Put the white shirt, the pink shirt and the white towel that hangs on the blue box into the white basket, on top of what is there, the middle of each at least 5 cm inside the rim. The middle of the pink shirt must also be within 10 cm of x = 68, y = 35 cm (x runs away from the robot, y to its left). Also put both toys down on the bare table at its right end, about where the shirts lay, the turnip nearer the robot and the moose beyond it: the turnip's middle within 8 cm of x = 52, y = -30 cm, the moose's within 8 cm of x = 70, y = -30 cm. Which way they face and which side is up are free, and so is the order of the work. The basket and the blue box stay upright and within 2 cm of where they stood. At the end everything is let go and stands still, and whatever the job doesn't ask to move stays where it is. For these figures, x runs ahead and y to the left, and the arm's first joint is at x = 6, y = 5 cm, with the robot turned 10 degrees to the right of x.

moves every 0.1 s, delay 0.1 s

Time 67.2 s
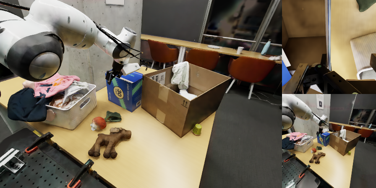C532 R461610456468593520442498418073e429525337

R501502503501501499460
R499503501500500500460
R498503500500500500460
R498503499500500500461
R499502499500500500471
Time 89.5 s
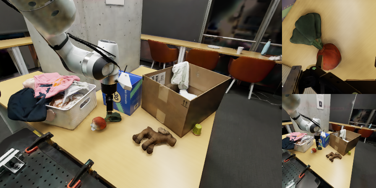C532 R461622400496600503524504403089e428485312

R446490512497470495500
R470492507498479496500
R490494504499487497500
R503495501499492498500
R508496501499495498500
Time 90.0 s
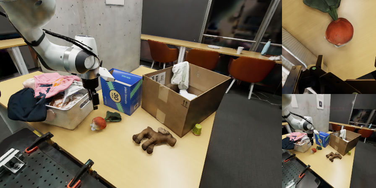C532 R442620403498600500550501413089e421482313

R508497502499496498500
R507497502499496498500
R506497502499497499500
R504497503
R503498503
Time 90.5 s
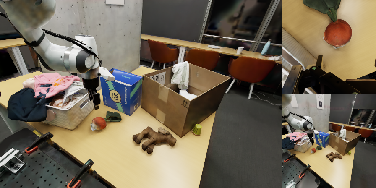C532 R444620403500600500553500415089e421482313

R502499503
R500500502
R499501502
R498502501
R498502501
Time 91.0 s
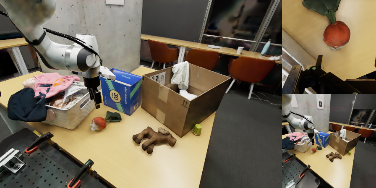C532 R445619403500600499553499415089e421482313

R498502501
R499502501
R499502501
R499502501
R500502501
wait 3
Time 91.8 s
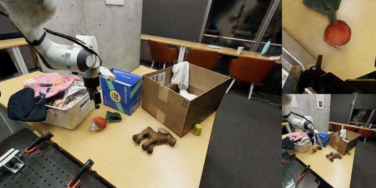C532 R444619404500600499554499416089e421482314

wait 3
R502514505
R505528509501499499500
R507550512
R508568514501499499500
R505572512
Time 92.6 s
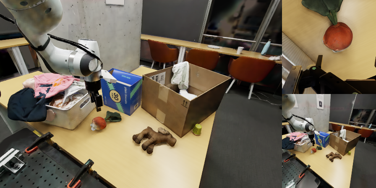C532 R446626404500600499555499416089e424487316

R503569511
R503559510
R503549510502501498500
R504540510502501498500
R504534509502501497500
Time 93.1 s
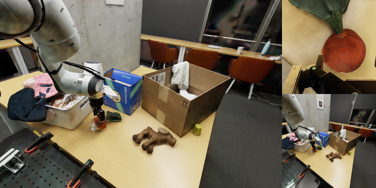C532 R446650405498600498556500417089e430502325

R504522508502501497500
R503512507502501497500
R503504506502501497500
R503500505502501497500
R503500504502501497500
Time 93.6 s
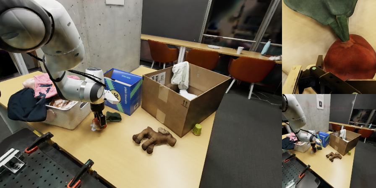C532 R446657406498600499556500417089e431508328

R502500503501501498500
R501500502
hold
hold
hold
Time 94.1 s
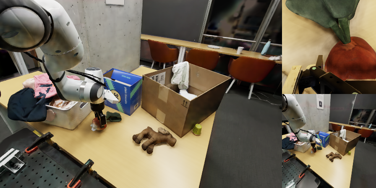C532 R446657407500600500555500417089e430508329

hold
hold
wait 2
R500499499500500500460
R500499499500500500460
R500499499500500500460
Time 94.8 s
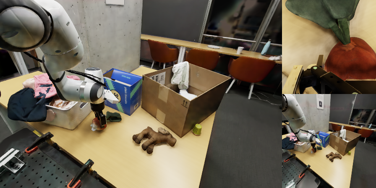C532 R447657407500600500555500417082e430508329

R500500499500500500460
R500500499500500500460
R500500499500500500460
R499500499500500500460
hold
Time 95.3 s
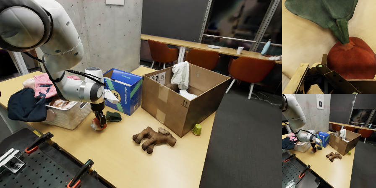C532 R447657408500600500555500417075e430507328

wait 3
R499485499
R499471499
R501446496
R502426491
R514425470498509501490
R524431451498518502490
R535454432498527503490
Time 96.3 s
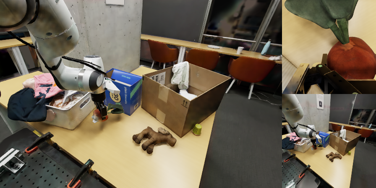C532 R451639408502600502552501414075e429497322

R540474421498532503490
R543488417498534503490
R544494420499535503490
R544494424501535503490
R544493428501535502490
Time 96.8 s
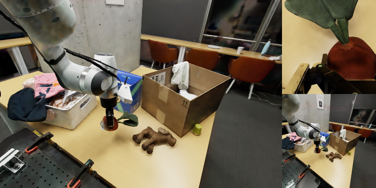C532 R471632380502600499514499401075e430485308

R545493430502535501490
R545493431502534501490
R542504436502534501490
R540515441502534501490
R525536461502524501490
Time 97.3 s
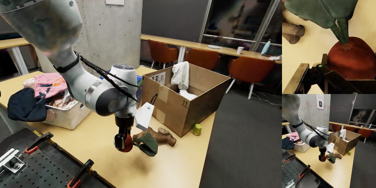C532 R491632351502600498470499405075e434482298

R513555481502514502490
R502560498502506502490
R500558507502503502490
R503547510
R506537510
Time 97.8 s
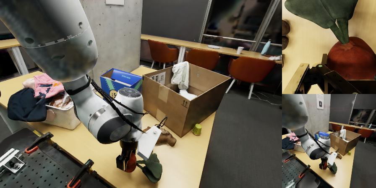C532 R494649341500600499456499410075e442490298

R508523509
R508513508
R508506507500500500514
R507503506500500500514
R505503505500500500514
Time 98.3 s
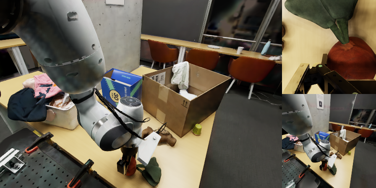C532 R495655342500600500455500411078e445497301

R503503504500500500509
R501504502
R500503501
hold
hold
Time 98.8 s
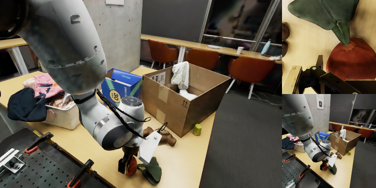C532 R496656344500600500455500411089e446498302

hold
hold
R499499499
R499499499
R499499499
R499499499
R499499499
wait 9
R499482500
R499465500
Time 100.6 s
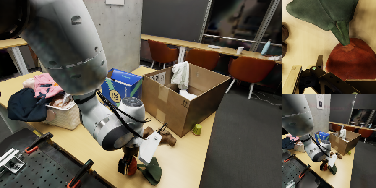C532 R496656344500600500455500411089e445497301

R499438500
R496416499
R494402496
R492396492
R490406490
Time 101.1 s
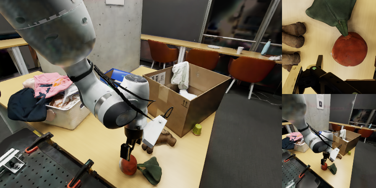C532 R499633346500600500454500411089e437484296

R489420489
R490451490
R491477491
R494496492
R496504494
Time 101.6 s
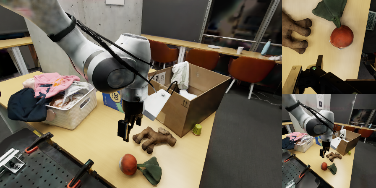C532 R497608345501600499454500411089e422471289

R498505495
R500503496
R501502498
R501501500
R501501501
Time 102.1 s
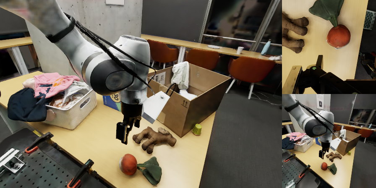C532 R496609343499600499455499411089e422470288

R501501502
R501501502
R501501502
R501501501
hold
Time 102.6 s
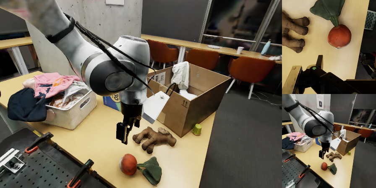C532 R496609344500600500455500411089e422470288

hold
hold
hold
hold
hold
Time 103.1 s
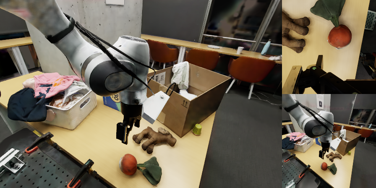C532 R496609344500600500455500411089e422470288

hold
hold
hold
hold
hold
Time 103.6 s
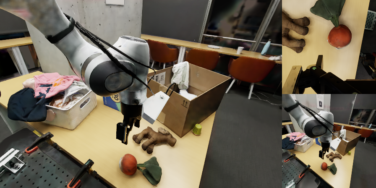C532 R496609344500600500455500411089e422470288

hold
hold
hold
hold
hold
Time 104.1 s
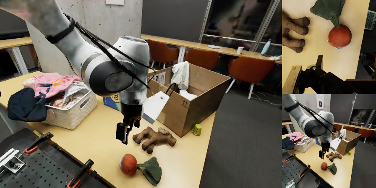C532 R496609344500600500455500411089e422470288

done
